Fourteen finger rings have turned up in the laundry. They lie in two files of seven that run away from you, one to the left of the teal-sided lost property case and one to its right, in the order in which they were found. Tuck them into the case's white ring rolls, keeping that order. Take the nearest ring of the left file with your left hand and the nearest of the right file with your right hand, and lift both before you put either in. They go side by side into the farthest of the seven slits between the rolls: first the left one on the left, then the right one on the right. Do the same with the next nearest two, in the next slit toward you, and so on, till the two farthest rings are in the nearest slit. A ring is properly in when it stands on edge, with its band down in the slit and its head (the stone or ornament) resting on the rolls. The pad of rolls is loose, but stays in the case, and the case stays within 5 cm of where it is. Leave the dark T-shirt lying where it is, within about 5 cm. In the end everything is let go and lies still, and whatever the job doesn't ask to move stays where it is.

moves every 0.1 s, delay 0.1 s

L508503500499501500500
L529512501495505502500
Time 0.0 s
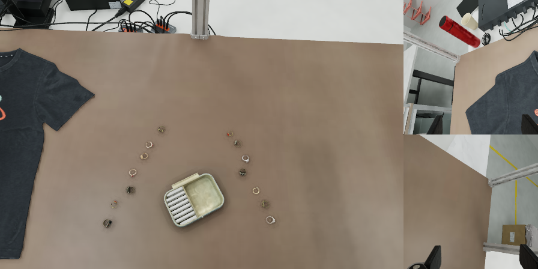C566 R714644365559570541573432511087 L282643382443563553574567500088

L563526499489510504500
L604541495481517507500
L646557485474524509500
L625548485478521508500
L651557469473526509500
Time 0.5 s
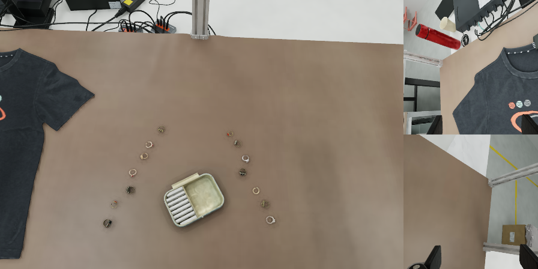C566 R714644365559570541573432511087 L309654381447568550568570478088

L613542473480520507500
L643553452475526509500
L610540460481520507500
L642550433474527509500
L610537445480521507500
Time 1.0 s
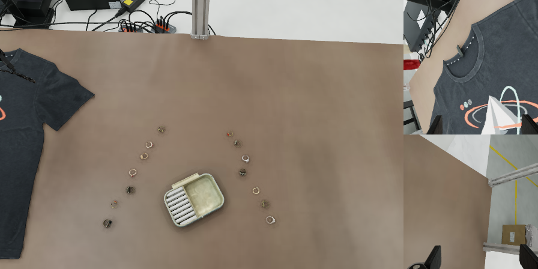C566 R714644365559570541573432511087 L347668370452575545554566447088

L639545415473529510500
L606533431479523508500
L631538399473531510500
L599527419479524507500
L618528388474531509500
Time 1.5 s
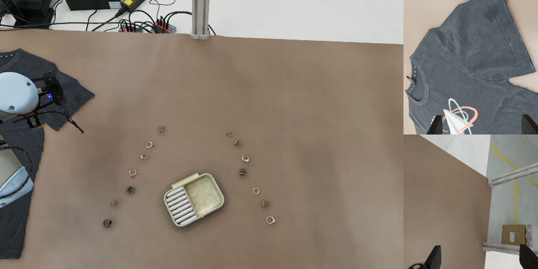C566 R714644365559570541573432511087 L384681346456582537530552420088

L589520411480524507500
L602518382475530508500
L576512408481523506500
L584509382476529507500
L562504410482522505500
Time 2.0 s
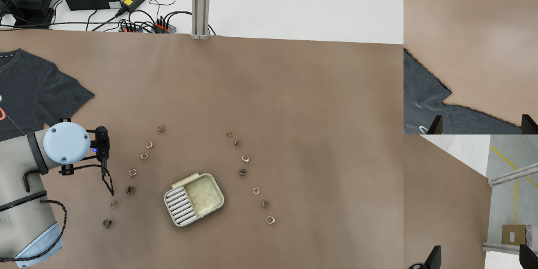C566 R714644365559570541573432511087 L412687316459586529502533406088

L566500389479527506500
L564495379477529507500
L550495401482524505500
L545491401482524505500
L536490413484521504500
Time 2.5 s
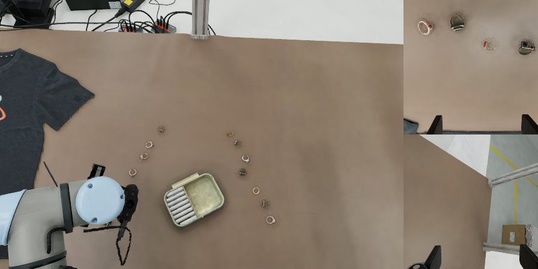C566 R714644365559570541573432511087 L430687284460589521475512404088

L527490429487517504500
L519492450491512502500
L511495470495507501500
L506497484497504501500
L503498493
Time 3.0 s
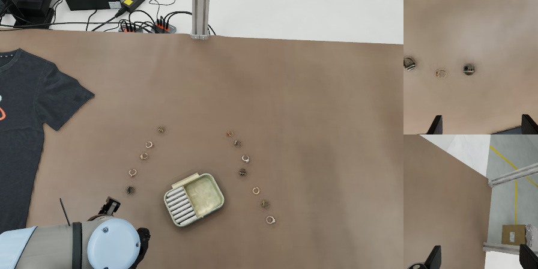C566 R714644365559570541573432511087 L437685267460590517461501408088

L502498497
L502499499
hold
hold
hold
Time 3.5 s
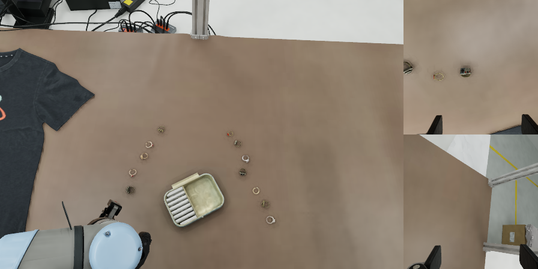C566 R714644365559570541573432511087 L437684266460590517460500408088

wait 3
R499501500
R495502500501500501500
R490505501502501502500
R482509501504502504500
R474513501505503506500
R466517500507503508500
R459521500508504510500
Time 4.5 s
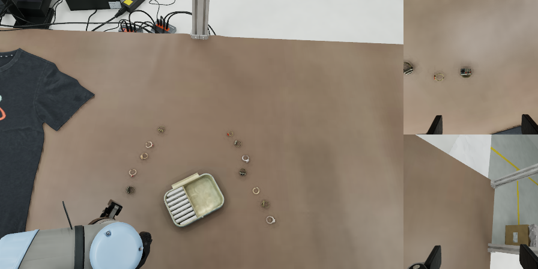C566 R710646366557570542575434507087 L438684266460590517460500408088

R451525499509505512500
R444528497510506514500
R437531495511507516500
R431533493512508518500
R425535490512509520500
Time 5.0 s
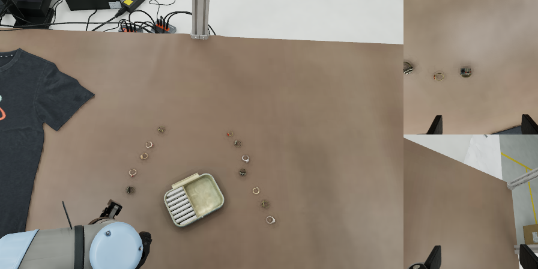C566 R694654365550573546584445496087 L437684266460590517460500408088

R420537486512510522500
R415538482511511524500
R411539478511512526500
R408539474510513528500
R405539469509514529500
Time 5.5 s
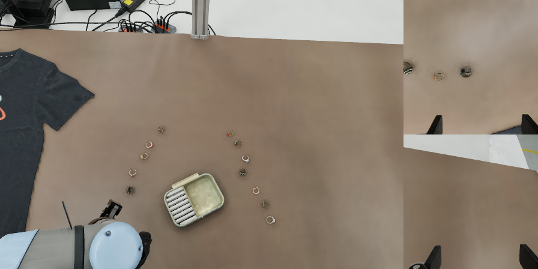C566 R669666360537578551593468481087 L437684266460590517460500408088

R403538464507515530500
R401537459506516532500
R400535454504517533500
R400533449502518533500
R401530445500518534500
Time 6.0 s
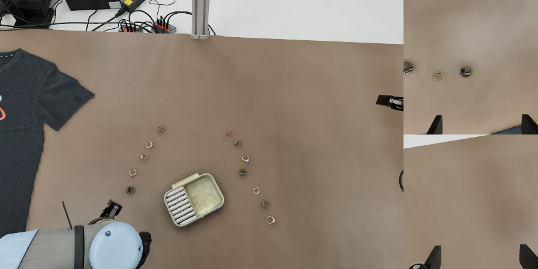C566 R640677349519583552593501464087 L437684266460590517460500408088

R402528440498519534500
R404525436496520534500
R407522433494520533500
R410519430492521533500
R413515428490521532500
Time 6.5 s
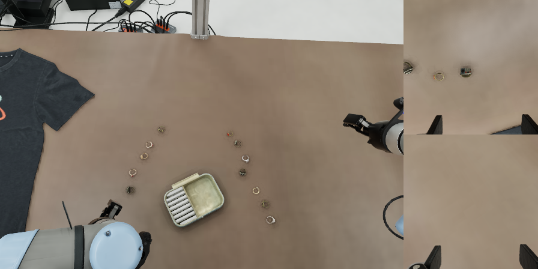C566 R611685330499588547578530446087 L437684266460590517460500408088

R417512426488521531500
R421508425487521530500
R426505425486521529500
R430502425484521527500
R435500426483520526500
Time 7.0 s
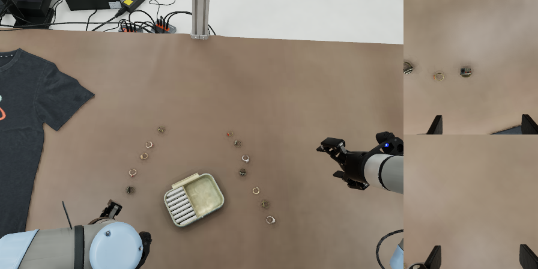C566 R587688308480590538552543426087 L437684266460590517460500408088

R440497428483519524500
R445495431482518522500
R450494434483517520500
R455492438483516518500
R460492443483515516500
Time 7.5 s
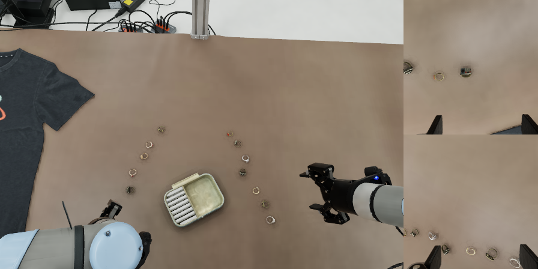C566 R570687288465590527527538411087 L437684266460590517460500408088

R465491448484513514500
R470491453486512512500
R475491459487510510500
R479492466489509508500
R484493473491507506500
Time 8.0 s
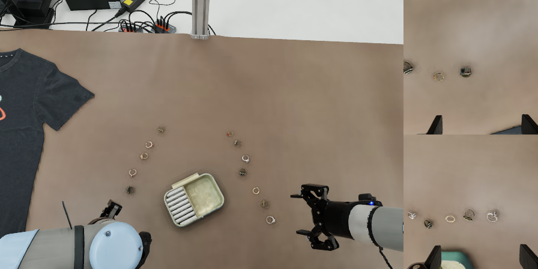C566 R561685273456588519510526404087 L437684266460590517460500408088

R488495481494505505500
R493497487496503503500
R496498493498501502500
R498499496
R499499498
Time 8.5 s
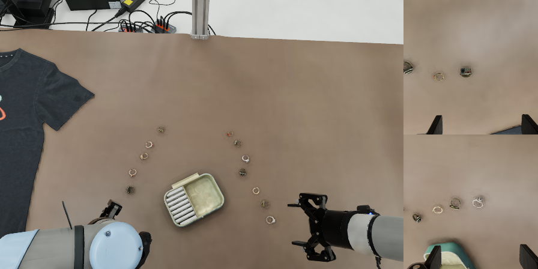C566 R558684269454587516506521402087 L437684266460590517460500408088

hold
hold
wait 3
R500505501498503500460 L500505501500500500460
R499511503497506501460 L500510503500500500460
R499516504496508501460 L499515504500500500460
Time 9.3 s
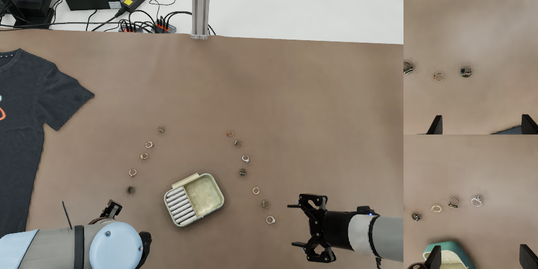C566 R558684268453587516505520402087 L438685266460590517460500408088

R499520505495510502490 L498518505
R499522506495511502460 L498520506500500500460
R499523506494511502468 L498521507500500500468
R499523506494511502482 L498521507500500500483
R499523506494511502484 L498521507500500500484
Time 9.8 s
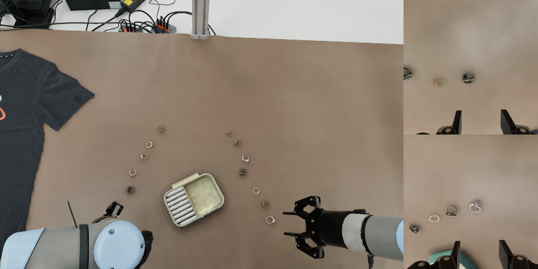C566 R558690270453587516494515401040 L438690268460590517460500408046

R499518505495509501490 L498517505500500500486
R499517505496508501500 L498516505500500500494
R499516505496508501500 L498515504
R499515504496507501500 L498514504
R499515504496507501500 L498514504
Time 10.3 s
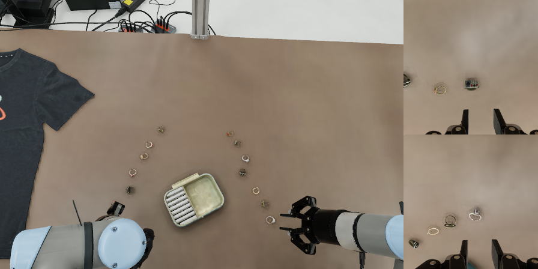C566 R558695271453587516485510402031 L438695269461590517460500408032

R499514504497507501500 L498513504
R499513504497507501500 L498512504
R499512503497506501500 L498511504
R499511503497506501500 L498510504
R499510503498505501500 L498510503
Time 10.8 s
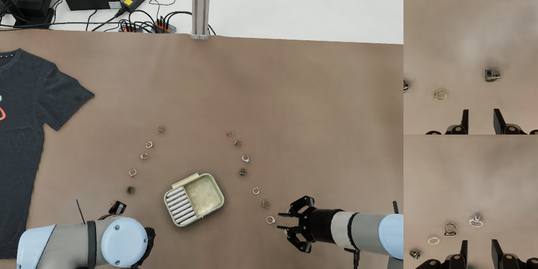C566 R557699272453587516478506403031 L438698270461590517460500408032

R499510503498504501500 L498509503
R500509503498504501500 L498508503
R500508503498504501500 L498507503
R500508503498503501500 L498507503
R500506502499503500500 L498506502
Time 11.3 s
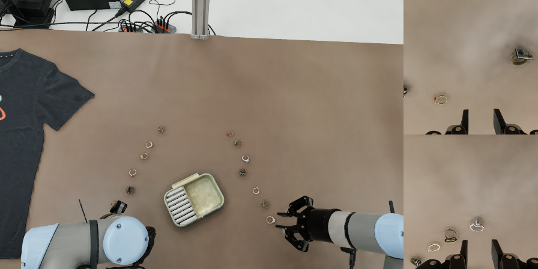C566 R557701272453587516474503404031 L438701271461590517460500408032

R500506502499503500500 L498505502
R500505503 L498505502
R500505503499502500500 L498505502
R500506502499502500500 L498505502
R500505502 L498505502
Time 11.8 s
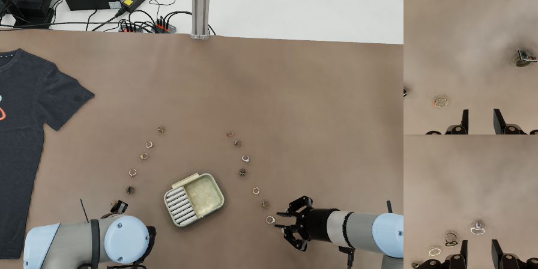C566 R557703273453587516472502404031 L438702271461590517460500408032

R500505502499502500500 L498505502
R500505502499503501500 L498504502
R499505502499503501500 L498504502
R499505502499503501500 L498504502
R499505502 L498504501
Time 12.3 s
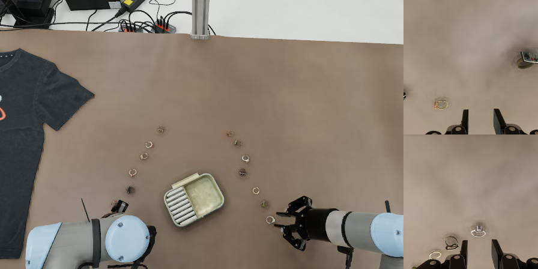C566 R557704273453587516469501405031 L438703271461590517460500408032

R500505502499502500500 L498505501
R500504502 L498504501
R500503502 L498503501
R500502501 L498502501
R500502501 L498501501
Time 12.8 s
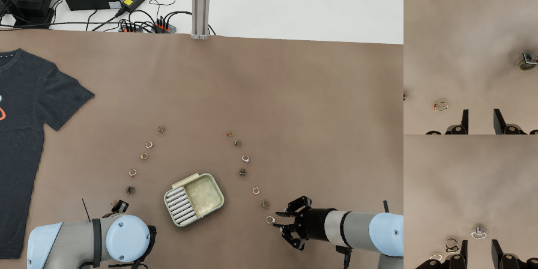C566 R557705273453587516468500405031 L438704272461590517460500408032

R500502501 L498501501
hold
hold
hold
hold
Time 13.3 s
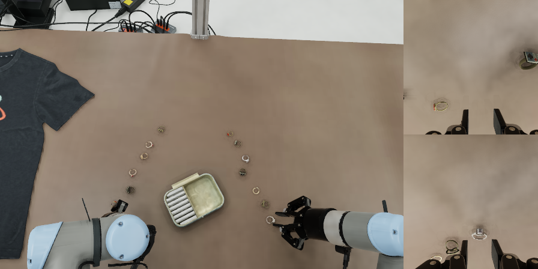C566 R557705274453587516468500405031 L437704272460590517460500408032

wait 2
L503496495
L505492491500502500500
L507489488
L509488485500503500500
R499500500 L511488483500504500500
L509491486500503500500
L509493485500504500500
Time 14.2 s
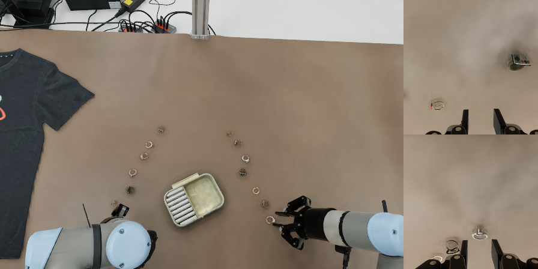C566 R557705274453587516468500405031 L439702268461590518458500409032

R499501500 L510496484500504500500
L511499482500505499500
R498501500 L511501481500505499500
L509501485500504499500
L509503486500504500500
